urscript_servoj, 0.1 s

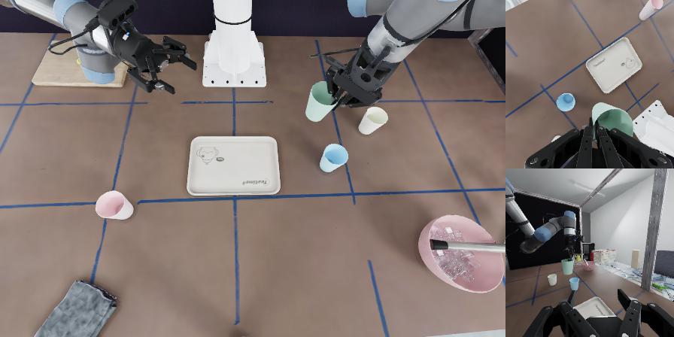R joints 21 -80 106 3 76 17, 392 -112 306, 51 84 -18, 85 -52 0, 87. L joints -52 -119 -117 -69 -132 -14, 446 254 271, -10 -11 -99, -60 -79 15, 7. Camera 807 3 704, -40 7 -91, 6 100 5
servoj([0.3728, -1.4001, 1.8535, 0.0464, 1.3330, 0.2924]) # right
rq_move(2) # right
servoj([-0.9017, -2.0805, -2.0436, -1.2075, -2.3079, -0.2393]) # left
rq_move(236) # left

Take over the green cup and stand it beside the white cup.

servoj([0.3708, -1.4016, 1.8557, 0.0471, 1.3320, 0.2913]) # right
rq_move(1) # right
servoj([-0.9576, -1.8122, -2.1233, -1.3475, -2.3360, -0.0934]) # left
rq_move(254) # left
